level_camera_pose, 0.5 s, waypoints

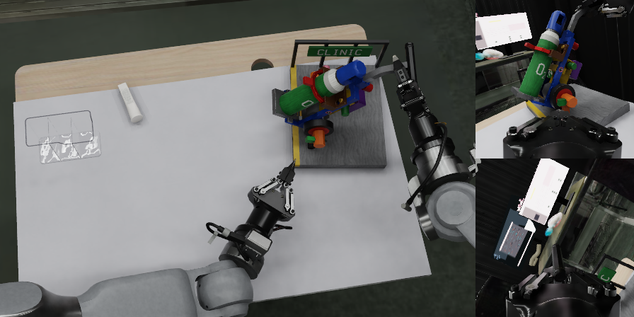R 283 1022 562, -22 12 97, 44 90 -1, 15. L 107 1173 428, 44 22 87, 85 19 -49, 0. Camera 1270, 0 94 35, 100 0 0
R571756390478512597544590499015 L527793357544522587585519451000

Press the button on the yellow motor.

R573756390477513597544590499008
